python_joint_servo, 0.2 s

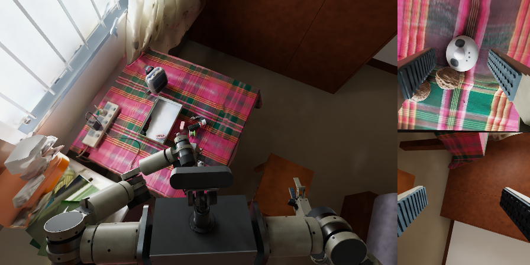R joints 66 -47 48 118 -99 -58 -153, 212 -448 96, 92 0 -39, 39 1 92, 76. L joints -153 -122 154 -67 -27 97 32, 339 -8 32, -7 -23 -97, -96 29 0, 58. Camera 44 17 1248, 36 -2 -93, -4 -100 1
right.servo_j([1.145, -0.813, 0.831, 2.052, -1.736, -1.018, -2.667])
right.gripper.move(0.076)
left.servo_j([-2.676, -2.134, 2.683, -1.171, -0.477, 1.693, 0.558])
left.gripper.move(0.058)

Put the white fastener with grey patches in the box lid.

left.servo_j([-2.672, -2.136, 2.686, -1.158, -0.474, 1.681, 0.562])
